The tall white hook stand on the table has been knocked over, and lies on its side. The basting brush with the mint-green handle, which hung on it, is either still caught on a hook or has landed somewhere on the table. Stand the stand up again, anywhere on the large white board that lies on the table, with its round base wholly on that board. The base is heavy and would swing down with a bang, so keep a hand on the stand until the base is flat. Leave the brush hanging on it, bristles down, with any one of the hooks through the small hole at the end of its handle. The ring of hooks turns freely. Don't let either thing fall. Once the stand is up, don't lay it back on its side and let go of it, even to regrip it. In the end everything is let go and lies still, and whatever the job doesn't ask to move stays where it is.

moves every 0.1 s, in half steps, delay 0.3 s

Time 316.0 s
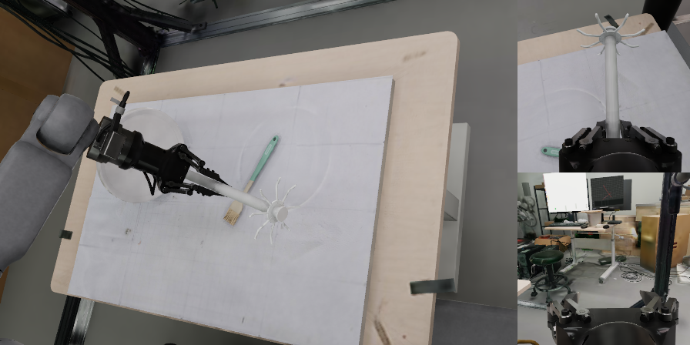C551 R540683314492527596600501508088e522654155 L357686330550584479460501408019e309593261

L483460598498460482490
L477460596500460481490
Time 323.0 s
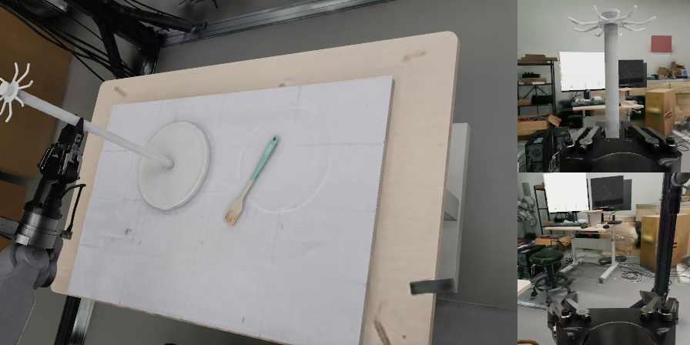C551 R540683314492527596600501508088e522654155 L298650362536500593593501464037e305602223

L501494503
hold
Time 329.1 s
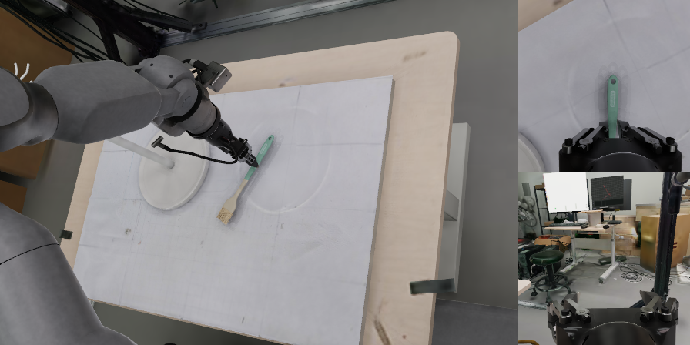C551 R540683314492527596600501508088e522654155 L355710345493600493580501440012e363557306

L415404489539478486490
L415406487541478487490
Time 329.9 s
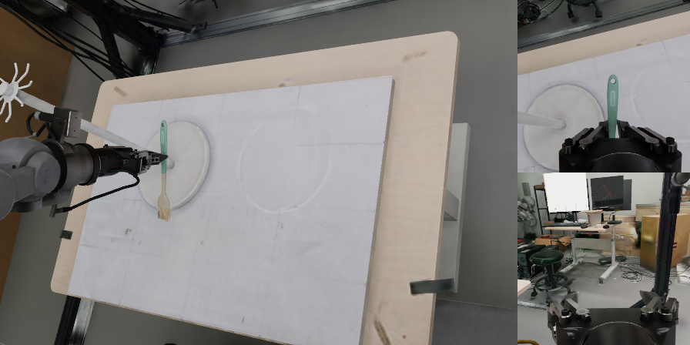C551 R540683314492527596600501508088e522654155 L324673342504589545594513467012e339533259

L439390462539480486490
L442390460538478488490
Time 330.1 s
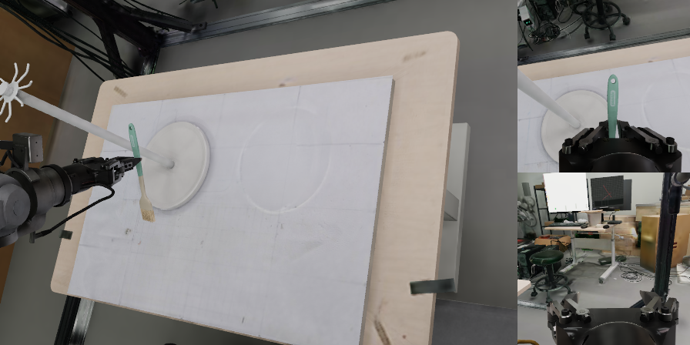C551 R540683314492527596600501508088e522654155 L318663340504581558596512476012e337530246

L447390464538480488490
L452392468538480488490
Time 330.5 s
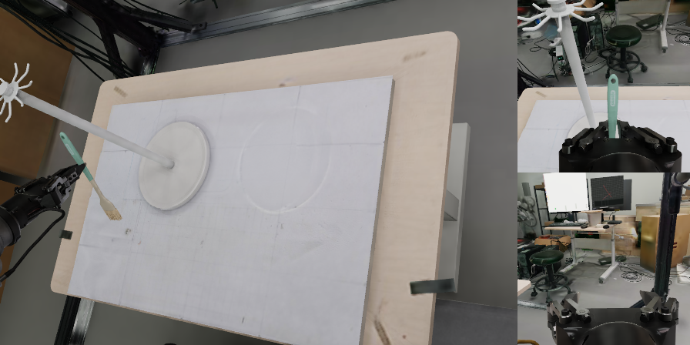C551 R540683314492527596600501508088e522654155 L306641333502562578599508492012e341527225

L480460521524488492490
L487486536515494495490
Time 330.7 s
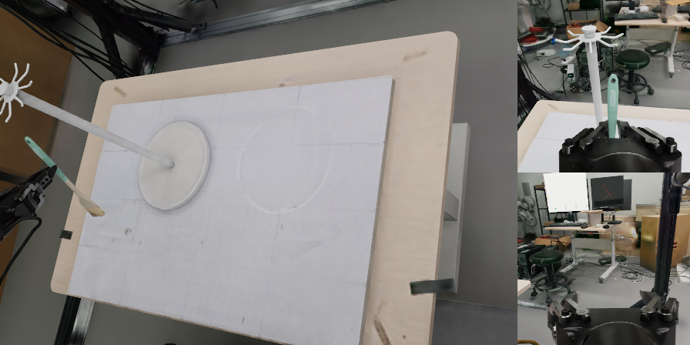C551 R540683314492527596600501508088e522654155 L301631332498551586600505500012e341528217

L499500527506498496490e475520498
L500496511
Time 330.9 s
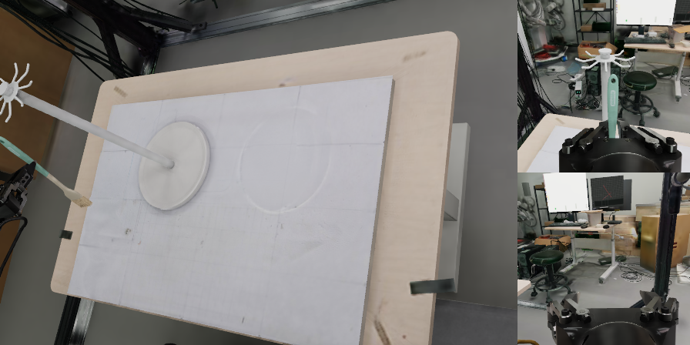C551 R540683314492527596600501508088e522654155 L299626333494543590600502505012e340529214

L501494503
hold
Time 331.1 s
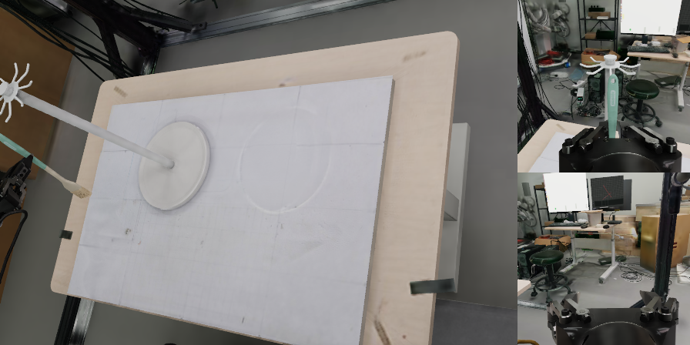C551 R540683314492527596600501508088e522654155 L299627336495541591600500506012e338531213

hold
L498506516
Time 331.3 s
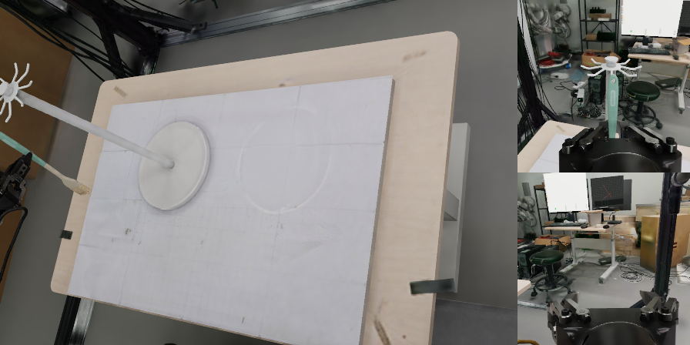C551 R540683314492527596600501508088e522654155 L298626336494541591600500506012e338532213

L498514531
L499514527
L500508519
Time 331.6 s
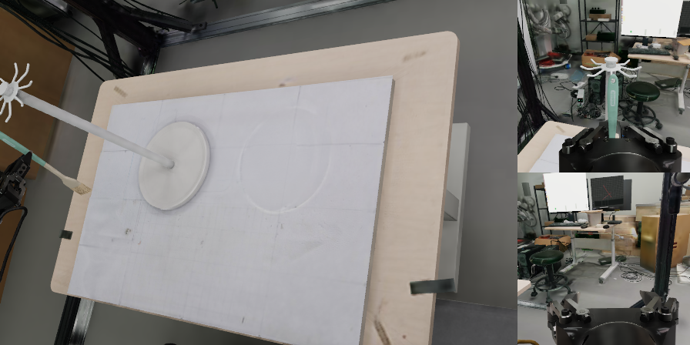C551 R540683314492527596600501508088e522654155 L298626337494541591600500506012e336532213

L498506512
L500506511
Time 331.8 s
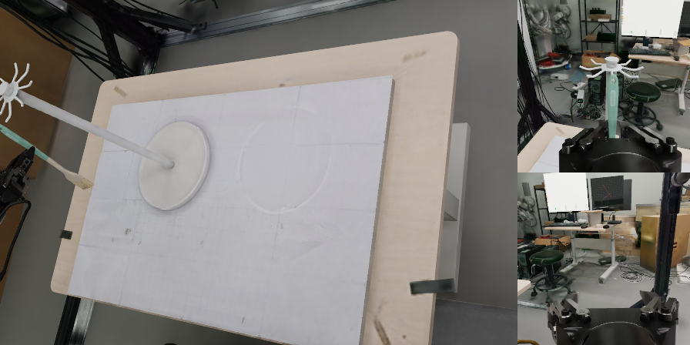C551 R540683314492527596600501508088e522654155 L298628341495541591600500506012e335533215

L498506512
L498506512
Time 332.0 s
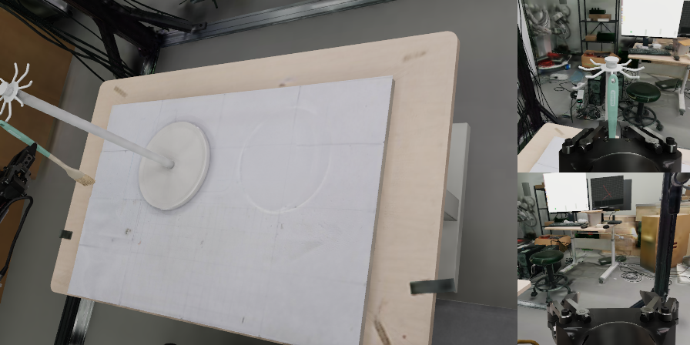C551 R540683314492527596600501508088e522654155 L298628342495541591600500506012e334534216

L499508515506500500490
L500508519513500500490
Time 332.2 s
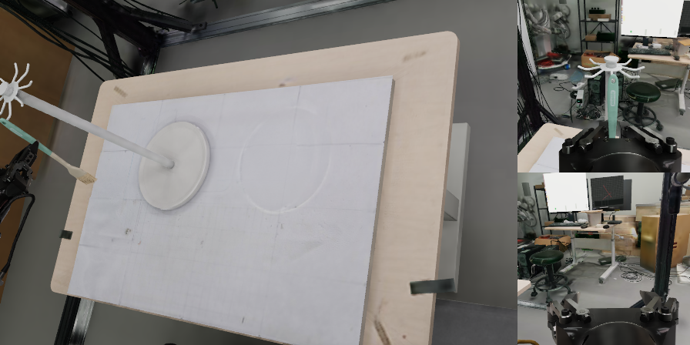C551 R540683314492527596600501508088e522654155 L298629343495541591600500506012e333534217

L500510517515500499490
L497506514515500499490
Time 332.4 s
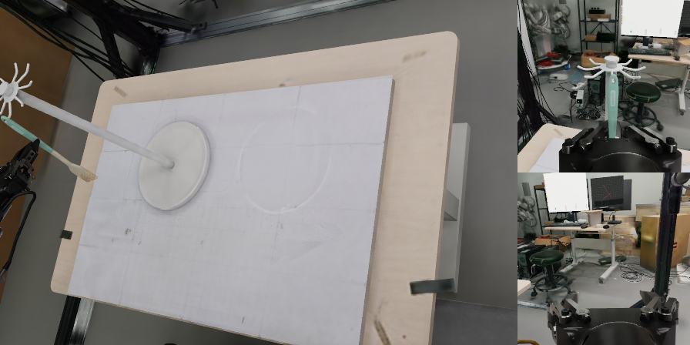C551 R540683314492527596600501508088e522654155 L298629344494539592600500506012e332536218

L498506512513500500490
L497504508508498501490
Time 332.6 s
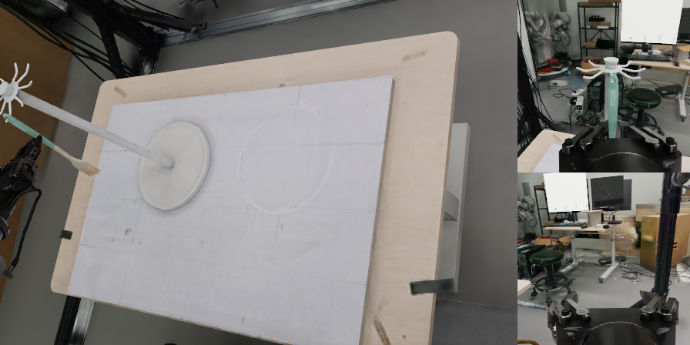C551 R540683314492527596600501508088e522654155 L298630347495534594600500506012e329538218

L499504508511498500490e476534485
L500502511517500500490e466548482
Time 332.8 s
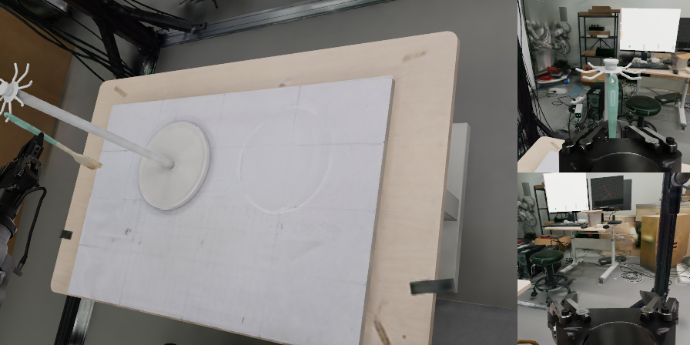C551 R540683314492527596600501508088e522654155 L298630348495529595600499506012e327540219

L502502513520500497490
L498502506511500498490
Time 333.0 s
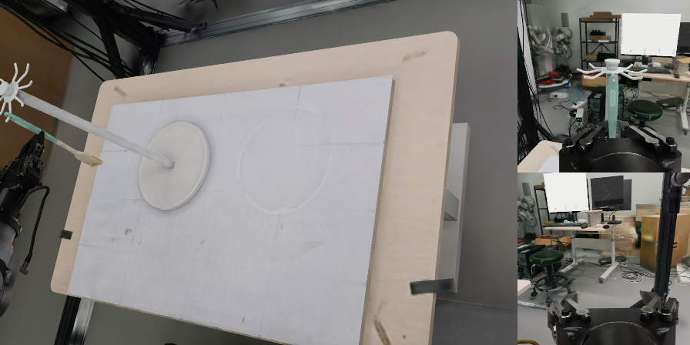C551 R540683314492527596600501508088e522654155 L298630349494526596600500507012e324544218

L497504501
hold
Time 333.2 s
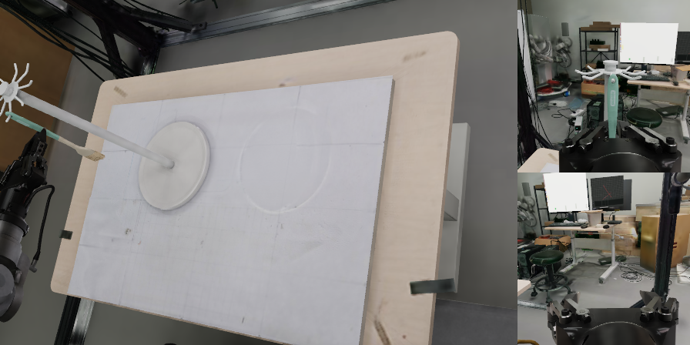C551 R540683314492527596600501508088e522654155 L298631350494519598600499506012e322548218

hold
hold
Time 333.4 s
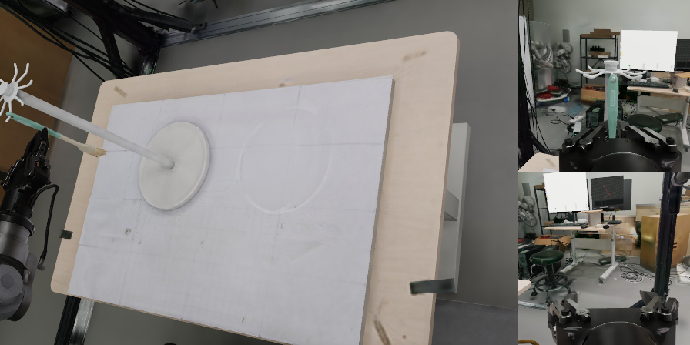C551 R540683314492527596600501508088e522654155 L298631350494518598600498506012e320549218

hold
L500498500500500500523
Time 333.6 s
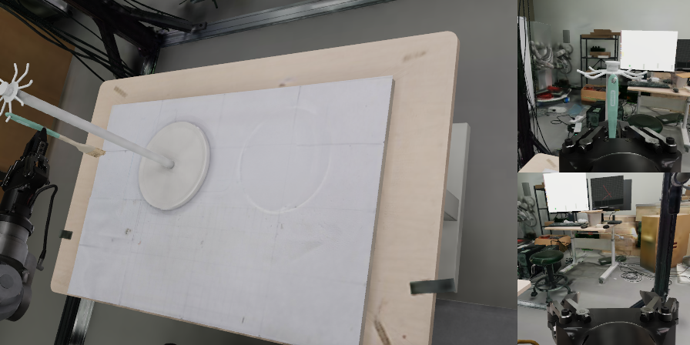C551 R540683314492527596600501508088e522654155 L298631350494518598600498506012e320549218

L500500500500500500523
L500500500500500500519
L500500500500500500506
hold
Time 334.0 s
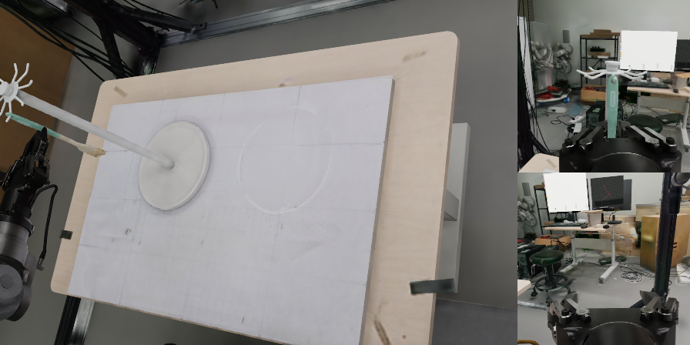C551 R540683314492527596600501508088e522654155 L298631350494518598600498506029e320549218

hold
hold
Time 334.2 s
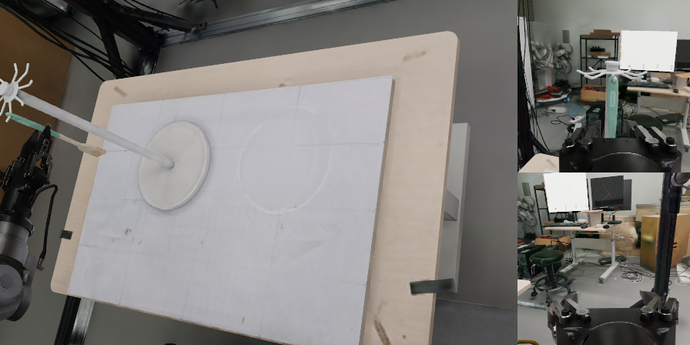C551 R540683314492527596600501508088e522654155 L298631350494518598600498506034e320549218

hold
L501500479
L502502458
L502508435
L503514425e515508433
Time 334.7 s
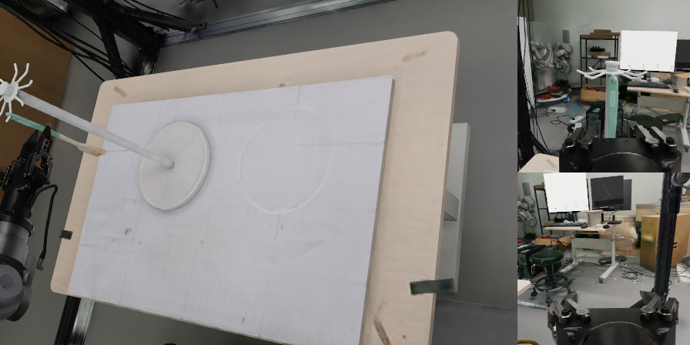C551 R540683314492527596600501508088e522654155 L298631349495518598600498506034e321549217

L502516429e514518424
L500512439
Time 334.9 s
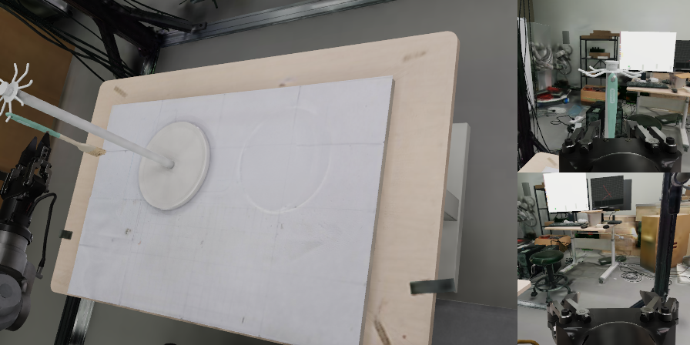C551 R540683314492527596600501508088e522654155 L298631343495517598600498506034e322548213

L502508465
L501504485e504506482
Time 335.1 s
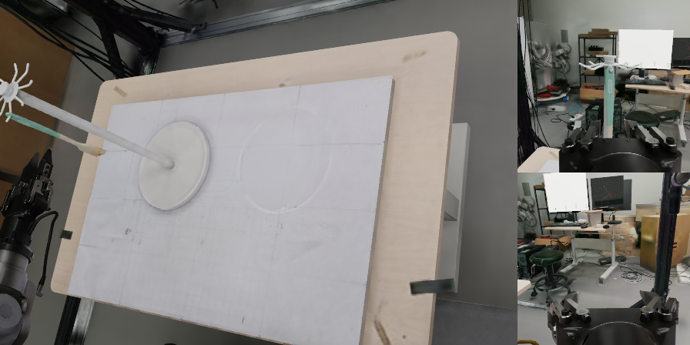C551 R540683314492527596600501508088e522654155 L299633336495518598600499506034e324548208

Le501506485
hold
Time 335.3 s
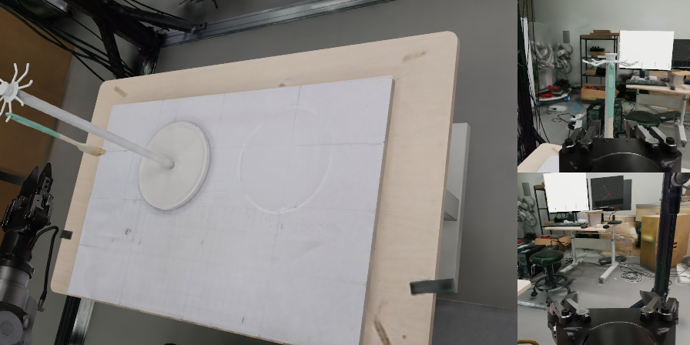C551 R540683314492527596600501508088e522654155 L299634332494518598600498506034e325549204

hold
hold
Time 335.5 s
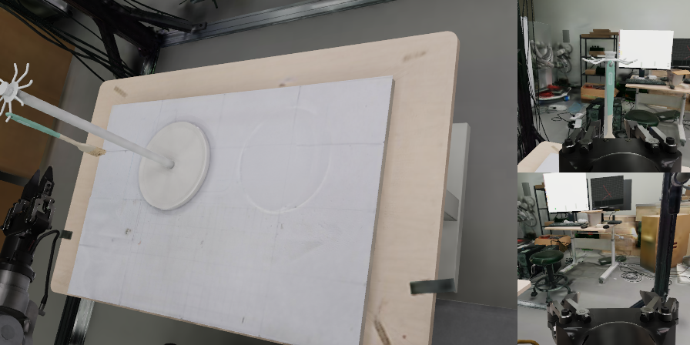C551 R540683314492527596600501508088e522654155 L299634332495518598600498506034e325550203

hold
hold
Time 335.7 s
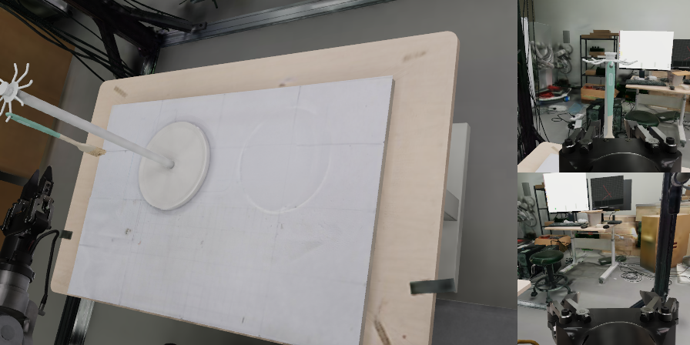C551 R540683314492527596600501508088e522654155 L299634332495518598600498506034e325550203

hold
hold
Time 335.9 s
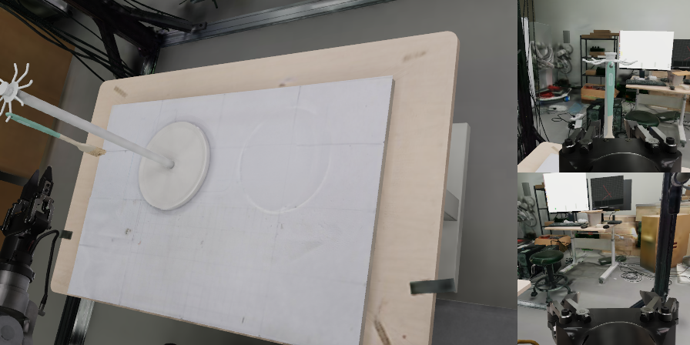C551 R540683314492527596600501508088e522654155 L299634332495518598600498506034e325550203

hold
hold
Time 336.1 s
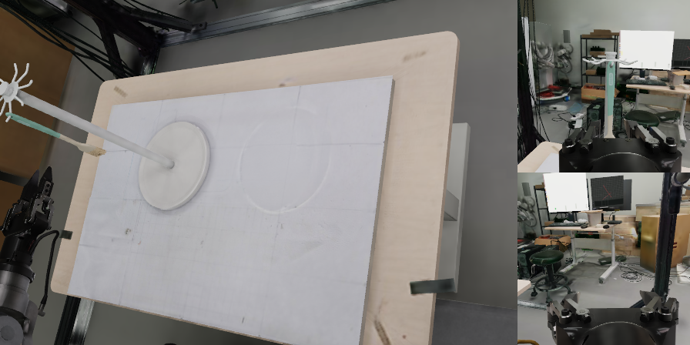C551 R540683314492527596600501508088e522654155 L299634332495518598600498506034e325550203

hold
hold
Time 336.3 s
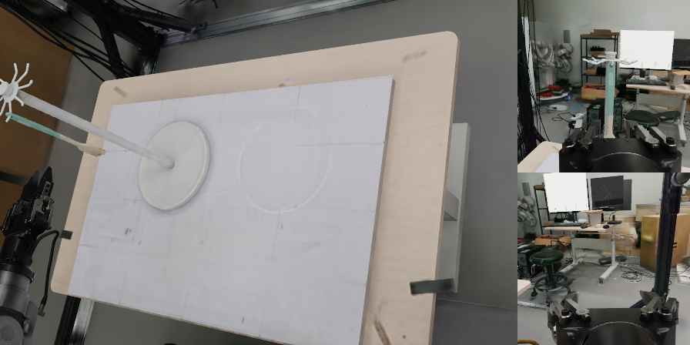C551 R540683314492527596600501508088e522654155 L299634331494518598600498506034e325550203

hold
hold
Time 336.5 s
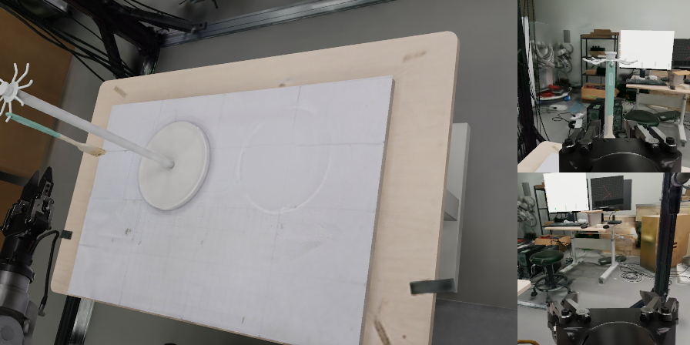C551 R540683314492527596600501508088e522654155 L299634331494518598600498506034e325550203

done
